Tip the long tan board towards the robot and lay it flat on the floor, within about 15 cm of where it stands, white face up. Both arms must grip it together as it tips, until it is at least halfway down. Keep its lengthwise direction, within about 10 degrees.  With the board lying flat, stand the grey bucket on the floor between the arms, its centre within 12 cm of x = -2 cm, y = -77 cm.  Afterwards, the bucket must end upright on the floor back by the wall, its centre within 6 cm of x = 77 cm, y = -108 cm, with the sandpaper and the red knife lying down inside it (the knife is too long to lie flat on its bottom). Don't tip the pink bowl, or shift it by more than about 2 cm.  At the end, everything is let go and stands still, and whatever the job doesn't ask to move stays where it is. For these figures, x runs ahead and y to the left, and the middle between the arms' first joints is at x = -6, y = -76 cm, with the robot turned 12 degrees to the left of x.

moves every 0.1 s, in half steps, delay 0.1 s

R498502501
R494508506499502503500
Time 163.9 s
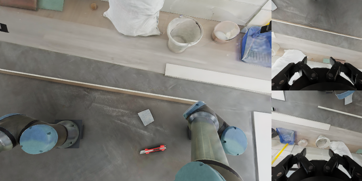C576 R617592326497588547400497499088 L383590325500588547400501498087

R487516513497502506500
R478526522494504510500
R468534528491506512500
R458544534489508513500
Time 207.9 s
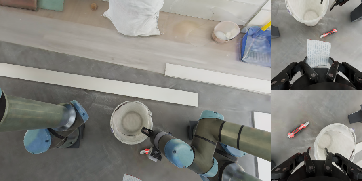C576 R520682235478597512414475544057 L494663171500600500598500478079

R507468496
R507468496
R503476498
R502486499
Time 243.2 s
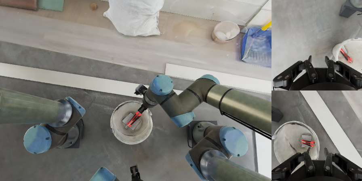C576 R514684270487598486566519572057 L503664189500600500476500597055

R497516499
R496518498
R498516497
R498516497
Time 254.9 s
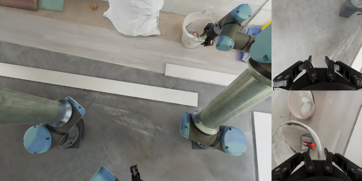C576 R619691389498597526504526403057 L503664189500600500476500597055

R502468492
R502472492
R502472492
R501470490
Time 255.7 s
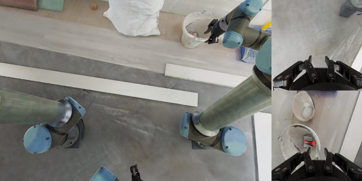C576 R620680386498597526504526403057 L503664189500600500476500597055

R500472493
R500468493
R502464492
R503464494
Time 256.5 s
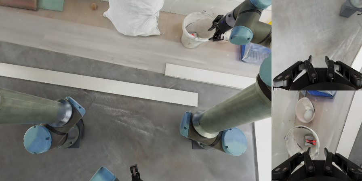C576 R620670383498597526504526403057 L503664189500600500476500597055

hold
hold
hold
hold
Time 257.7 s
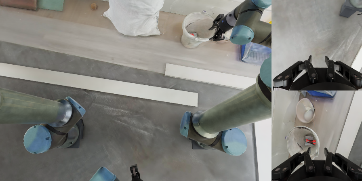C576 R620669383498597526504526403057 L503664189500600500476500597055

done
